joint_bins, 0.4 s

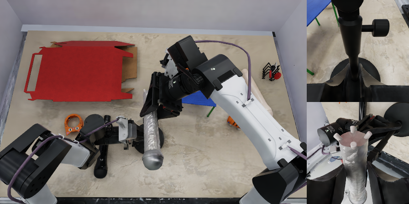R joints 32 102 104 -68 -33 43, 258 3 243, -2 65 -76, -5 -76 -65, 40. L joints -33 105 24 72 52 10, 241 0 78, 10 -99 -8, -99 -9 -6, 13. Camera 13 10 862, 41 -3 -91, 0 -100 3

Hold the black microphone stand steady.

128 126 114 140 128 128 58 128 128 128 128 129 128 0
